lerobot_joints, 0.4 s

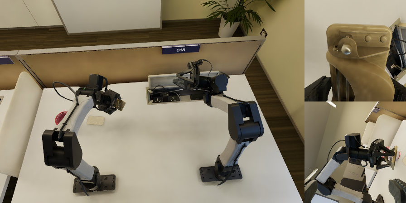R joints 4 102 57 77 -75 102, 376 -118 316, 14 98 13, 34 8 -94, 74. L joints -9 92 74 -48 21 -67, 359 189 164, 32 -42 -85, 71 -49 51, 52. Camera -153 32 969, 53 -3 -84, -8 -100 -1
{"right_j1.pos": 4.1, "right_j2.pos": 101.9, "right_j3.pos": 56.8, "right_j4.pos": 77.5, "right_j5.pos": -75.4, "right_j6.pos": 102.3, "right_grip.pos": 91, "left_j1.pos": -9.5, "left_j2.pos": 91.6, "left_j3.pos": 74.0, "left_j4.pos": -47.7, "left_j5.pos": 21.5, "left_j6.pos": -67.2, "left_grip.pos": 64}

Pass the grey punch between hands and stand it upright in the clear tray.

{"right_j1.pos": 4.1, "right_j2.pos": 101.9, "right_j3.pos": 56.8, "right_j4.pos": 77.5, "right_j5.pos": -75.3, "right_j6.pos": 102.3, "right_grip.pos": 92, "left_j1.pos": -5.6, "left_j2.pos": 100.9, "left_j3.pos": 74.2, "left_j4.pos": -55.4, "left_j5.pos": 8.3, "left_j6.pos": -75.9, "left_grip.pos": 13}
